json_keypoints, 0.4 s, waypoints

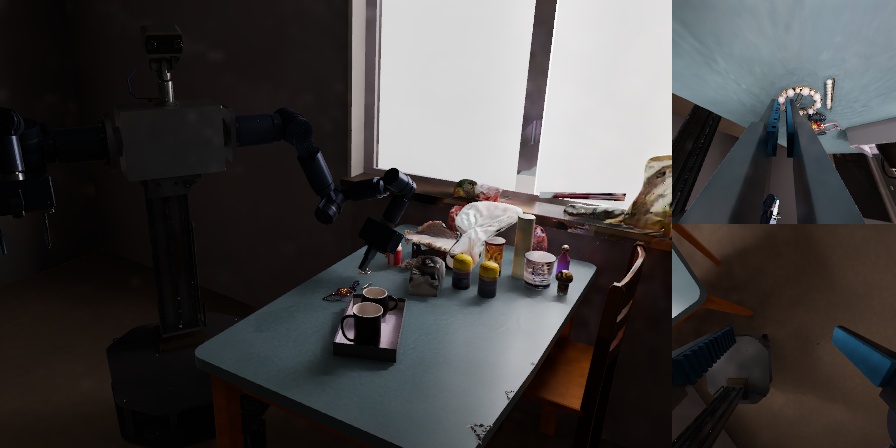R 379 -419 318, 28 2 -96, -2 -100 -3, 92. L 305 554 43, 6 -57 -82, 99 12 -1, 6. Base. Camera 1914 -309 862, -85 40 -34, 43 90 0
{"right": {"points": [345.8, -422.3, 432.9, 380.4, -363.7, 319.4, 378.4, -475.2, 316.1]}, "left": {"points": [297.6, 622.1, 141.7, 317.9, 555.5, 43.1, 291.8, 552.2, 43.5]}, "base": [0.0, 0.0, 0.000]}

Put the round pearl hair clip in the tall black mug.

{"right": {"points": [345.8, -422.4, 432.7, 380.5, -363.7, 319.3, 378.4, -475.2, 315.8]}, "left": {"points": [327.1, 613.7, 215.4, 340.0, 548.9, 114.8, 320.0, 549.2, 114.0]}, "base": [0.0, 0.0, -0.002]}
